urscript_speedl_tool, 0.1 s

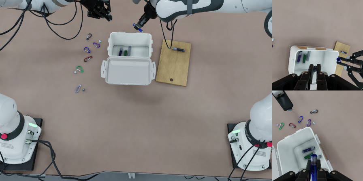R 13 941 766, -49 87 0, 41 23 88, 13. L -123 892 776, 55 84 -2, 83 -54 13, 11. Camera 1123, 1 91 41, 100 -1 0

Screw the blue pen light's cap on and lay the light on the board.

speedl(in_tool([0.013, 0.008, -0.024, 0.07, 0.23, -0.42]), a=5) # right
rq_move(255) # right
speedl(in_tool([-0.020, 0.114, 0.003, -0.25, -0.09, -0.31]), a=5) # left
rq_move(255) # left
